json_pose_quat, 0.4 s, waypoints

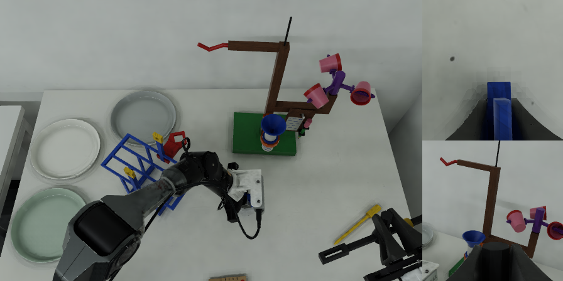R 167 -264 347, 94 33 -2, 33 -94 13, 16. L 322 -81 27, -3 -49 -87, -100 4 1, 12. Camera -12 5 912, 50 0 -87, 0 -100 0
{"right": {"position": [0.167, -0.264, 0.347], "rotation": [0.073, -0.694, -0.162, -0.698], "gripper": 0.016}, "left": {"position": [0.322, -0.081, 0.027], "rotation": [0.185, 0.670, -0.698, 0.171], "gripper": 0.012}}

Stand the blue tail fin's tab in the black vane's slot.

{"right": {"rotation": [0.073, -0.694, -0.163, -0.698], "gripper": 0.001}, "left": {"position": [0.300, -0.067, 0.067], "rotation": [0.138, 0.714, -0.659, 0.192], "gripper": 0.000}}
